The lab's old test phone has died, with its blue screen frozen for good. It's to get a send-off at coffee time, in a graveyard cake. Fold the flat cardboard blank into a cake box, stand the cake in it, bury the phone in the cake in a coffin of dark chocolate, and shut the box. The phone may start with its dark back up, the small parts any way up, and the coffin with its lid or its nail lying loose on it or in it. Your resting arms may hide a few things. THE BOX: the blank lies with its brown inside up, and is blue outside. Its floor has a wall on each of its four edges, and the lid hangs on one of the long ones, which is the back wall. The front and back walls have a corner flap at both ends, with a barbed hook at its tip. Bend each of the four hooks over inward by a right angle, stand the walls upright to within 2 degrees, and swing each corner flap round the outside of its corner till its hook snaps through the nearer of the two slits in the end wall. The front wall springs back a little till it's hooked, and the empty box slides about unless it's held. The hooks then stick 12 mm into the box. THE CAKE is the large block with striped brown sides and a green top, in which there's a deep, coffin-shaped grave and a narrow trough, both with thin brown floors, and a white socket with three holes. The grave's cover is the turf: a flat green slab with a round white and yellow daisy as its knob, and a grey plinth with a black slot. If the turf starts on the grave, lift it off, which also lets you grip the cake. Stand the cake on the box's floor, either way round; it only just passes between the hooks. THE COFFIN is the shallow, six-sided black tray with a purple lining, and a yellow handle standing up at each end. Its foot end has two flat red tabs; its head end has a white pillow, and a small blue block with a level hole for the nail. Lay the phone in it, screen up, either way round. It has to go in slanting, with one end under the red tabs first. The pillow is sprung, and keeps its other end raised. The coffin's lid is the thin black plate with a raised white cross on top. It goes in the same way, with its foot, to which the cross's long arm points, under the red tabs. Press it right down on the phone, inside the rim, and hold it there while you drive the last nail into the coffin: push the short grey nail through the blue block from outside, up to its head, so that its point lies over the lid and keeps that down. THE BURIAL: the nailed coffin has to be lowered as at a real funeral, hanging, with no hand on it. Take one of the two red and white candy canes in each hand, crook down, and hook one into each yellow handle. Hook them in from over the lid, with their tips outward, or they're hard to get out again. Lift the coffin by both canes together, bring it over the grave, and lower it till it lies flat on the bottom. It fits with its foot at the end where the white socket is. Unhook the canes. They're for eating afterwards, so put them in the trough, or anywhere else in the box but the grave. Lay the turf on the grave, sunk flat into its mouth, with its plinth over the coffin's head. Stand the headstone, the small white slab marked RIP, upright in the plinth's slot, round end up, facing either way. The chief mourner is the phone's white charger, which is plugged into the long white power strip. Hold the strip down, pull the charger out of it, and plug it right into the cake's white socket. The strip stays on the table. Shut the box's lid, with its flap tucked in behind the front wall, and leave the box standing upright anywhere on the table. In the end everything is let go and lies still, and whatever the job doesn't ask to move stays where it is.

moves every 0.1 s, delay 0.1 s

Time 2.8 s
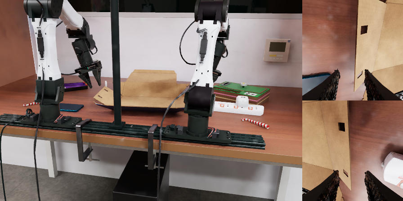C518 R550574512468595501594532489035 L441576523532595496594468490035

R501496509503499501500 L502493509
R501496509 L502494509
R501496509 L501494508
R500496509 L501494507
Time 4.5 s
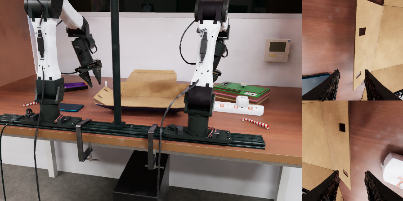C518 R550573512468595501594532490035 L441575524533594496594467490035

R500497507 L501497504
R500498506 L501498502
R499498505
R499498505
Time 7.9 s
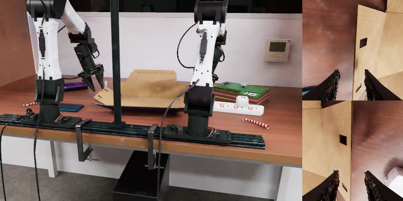C518 R548579516468595505594532494035 L443581527534594499593466491035

R492516491496502501500 L505517490
R492515492496502501500 L505517489497501501500
R493515492496502501500 L504515489
R494512491496502501500 L503512490
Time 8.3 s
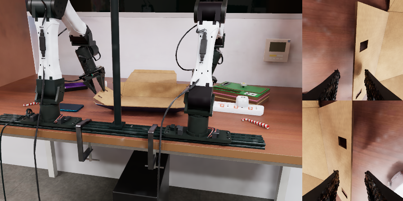C518 R547582516468595505594533493035 L445584526534594498593466491035

R495509491497502501500 L502510491
R496508492497502501500 L501509491
R496507492497501501500 L501509491
R496506492497501501500 L501509491
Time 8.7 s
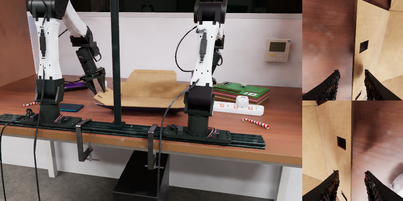C518 R546583515467594504594533493035 L445584526534594498594466492035

R496506492497501500500 L501509491
R496506492497501500500 L501509490
R496506492497501500500 L501509490
R497506492497502500500 L500506492
R497506492497502500500 L500505495
R498505494 L500505495
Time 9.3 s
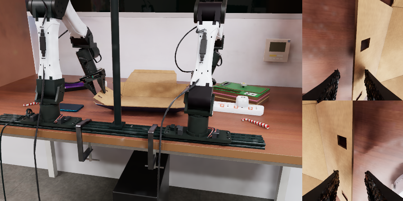C518 R546584514467594503594533492035 L445585525534594497594466492035

R498504495 L500505495
R498504496 L500504495
R499504495 L500505495
R499504496 L500503496
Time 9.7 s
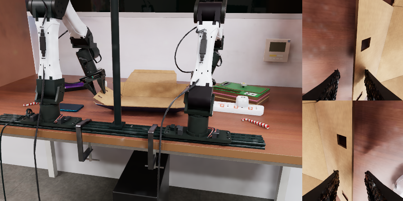C518 R546584514467594503594533492035 L445585525534594497594466492035

R499504496 L500503496
R499504496 L500503496
R499504496 L500503496
R499504496 L500503496
R499503496 L500503496
R500502497 L500502498
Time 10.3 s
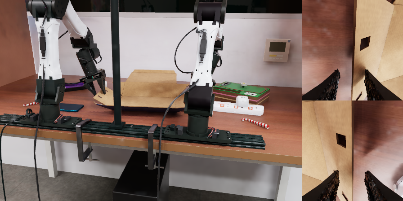C518 R545584514467594503594533491035 L445586524534594496594466491035

hold
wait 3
R495497500 L505497499
R490493500 L510494498
R485487501500500497500 L515487499501500503500
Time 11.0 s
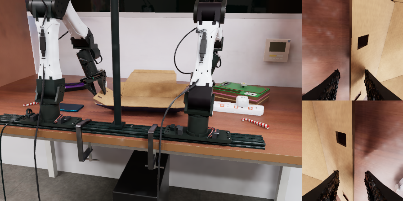C518 R544585514467594502594533491035 L447586523534594495593466491035

R483480501500500494500 L516481501502499506500
R483474503501501490500 L518474505503498509500
R482469505502501488500 L521468510506498510500
R475468509504501488500 L529466511507499509500
